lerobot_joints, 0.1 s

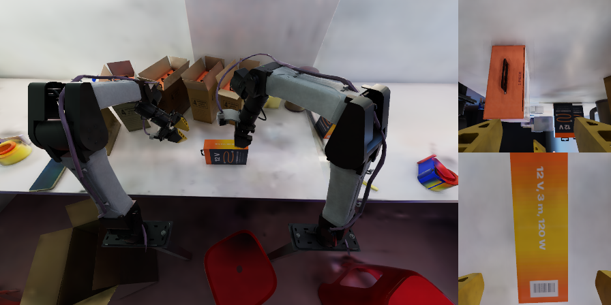R joints 38 113 106 -72 -14 -50, 307 -23 160, 1 30 -95, 100 -1 0, 80. L joints 0 108 83 -64 43 -92, 353 193 126, 1 -69 -73, 100 3 -1, 53. Camera -105 5 579, 62 1 -78, 2 -100 0
{"right_j1.pos": 37.8, "right_j2.pos": 112.9, "right_j3.pos": 105.9, "right_j4.pos": -71.9, "right_j5.pos": -13.7, "right_j6.pos": -50.4, "right_grip.pos": 85, "left_j1.pos": -0.4, "left_j2.pos": 107.9, "left_j3.pos": 83.2, "left_j4.pos": -64.1, "left_j5.pos": 43.5, "left_j6.pos": -92.5, "left_grip.pos": 56}

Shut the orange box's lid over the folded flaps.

{"right_j1.pos": 37.1, "right_j2.pos": 112.2, "right_j3.pos": 106.9, "right_j4.pos": -74.2, "right_j5.pos": -14.8, "right_j6.pos": -51.7, "right_grip.pos": 85, "left_j1.pos": -0.4, "left_j2.pos": 107.9, "left_j3.pos": 83.2, "left_j4.pos": -64.0, "left_j5.pos": 43.5, "left_j6.pos": -92.5, "left_grip.pos": 55}
